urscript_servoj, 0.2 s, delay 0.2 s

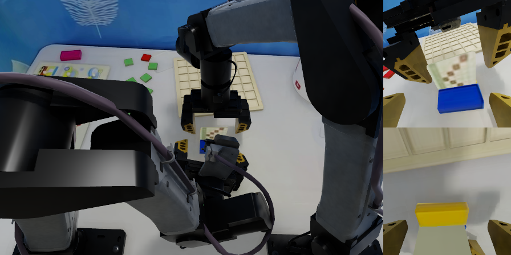R joints 35 113 78 -64 -3 35, 255 -39 31, -17 -3 -98, 0 -100 3, 88. L joints -82 110 32 16 -75 -46, 197 -23 37, 98 0 -22, -5 -97 -24, 92. Camera -81 -12 539, 55 4 -83, 4 -100 -3
servoj([0.6064, 1.9715, 1.3582, -1.1232, -0.0602, 0.6036]) # right
rq_move(17) # right
servoj([-1.4354, 1.9124, 0.5598, 0.2805, -1.3081, -0.8091]) # left
rq_move(5) # left

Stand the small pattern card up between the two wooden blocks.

servoj([0.5150, 1.9536, 1.6033, -1.3431, -0.0510, 0.5177]) # right
rq_move(15) # right
servoj([-1.4930, 1.5586, 0.6503, -0.4312, -1.2340, -1.2914]) # left
rq_move(4) # left
